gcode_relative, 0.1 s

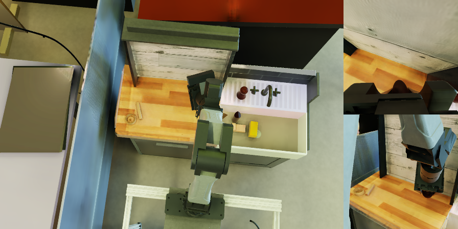R 398 14 139, 64 26 -73, 37 -93 0, 37. Camera -35 76 1418, 27 3 -96, 10 -100 0

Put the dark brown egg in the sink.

G91 G1 X-0.1 Y0.2 Z-0.4 A0.0 B0.1 C0.0 S0.0
